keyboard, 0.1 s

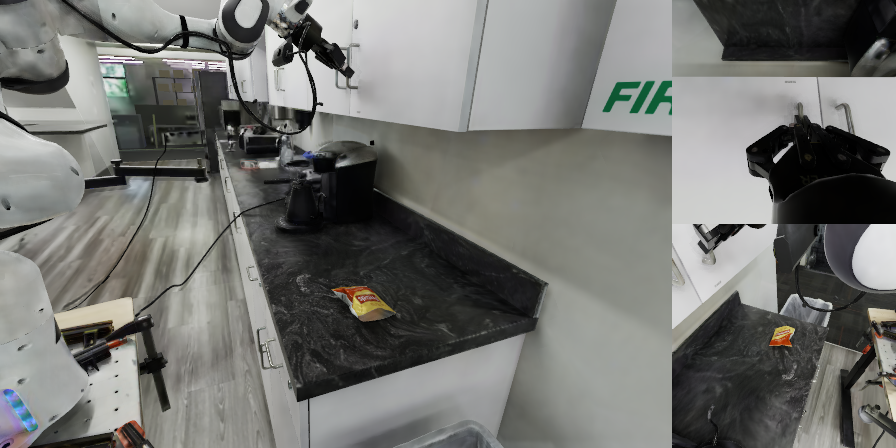R 30 -62 951, 76 58 28, -34 -1 94, 10. Camera 707, 1 36 93, 100 -2 0

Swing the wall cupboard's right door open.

> a20 s13 q1 x10
